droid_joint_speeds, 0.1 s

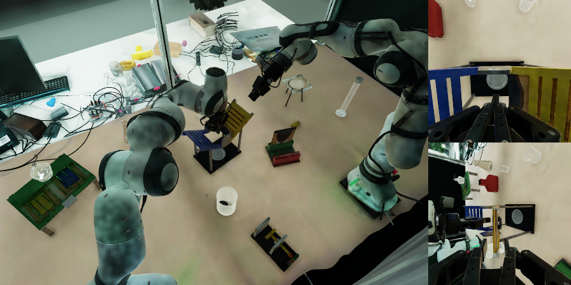R joints 41 12 -32 -118 66 108 -35, 524 -224 283, -11 81 -58, 10 -57 -81, 34. L joints -26 40 -31 -80 21 117 -69, 492 -18 192, 0 -5 -100, 18 -98 5, 0. Camera -189 381 1154, 52 -29 -80, -49 -87 0

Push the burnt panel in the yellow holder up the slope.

[0.00, 0.01, 0.00, 0.02, -0.02, -0.02, -0.01, 0.62, 0.00, 0.00, 0.00, 0.00, 0.00, 0.00, 0.00, 1.00]
